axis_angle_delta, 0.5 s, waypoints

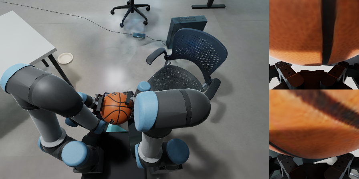R 296 -31 598, -17 25 -95, 95 -20 -22, 85. L 357 194 601, 26 -26 -93, -93 20 -32, 85. Camera -123 -32 1622, 51 -2 -86, -3 -100 0

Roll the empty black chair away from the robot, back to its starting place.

right position: -0.3 -2.0 2.5; rotation: -0.46 0.08 -0.89 0.5
left position: 0.5 2.0 2.9; rotation: -0.93 -0.33 0.15 0.3
